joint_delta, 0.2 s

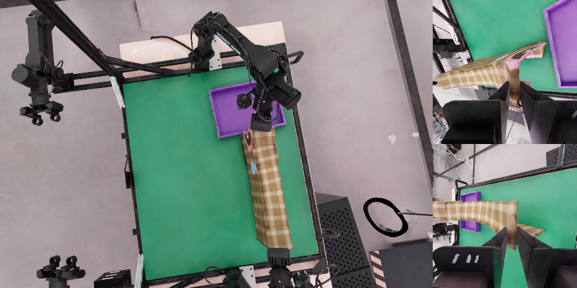R joints -62 57 77 -78 -19 36, 155 -313 299, 29 53 -80, 5 -84 -54, 12. L joints 34 100 110 -76 20 137, 162 100 300, -9 -53 -84, 27 80 -53, 12. Camera 5 -56 1214, 0 12 -99, 99 -15 -1

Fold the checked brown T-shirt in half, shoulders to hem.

R524475478500508523488 L477495485499481478488
